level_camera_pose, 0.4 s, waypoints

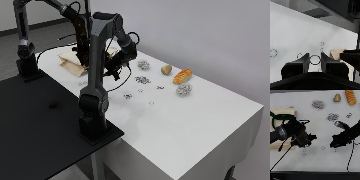R -164 585 1116, -65 68 35, -52 -72 45, 21. L -267 592 1241, 1 100 -1, -86 1 51, 21. Camera 727, 0 52 85, 100 0 0
R459646529435568535448428545021 L433648560501600499414501551021

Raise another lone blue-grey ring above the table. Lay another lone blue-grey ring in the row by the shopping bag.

R441639543422537550480409536011 L430644560500600500414500551010
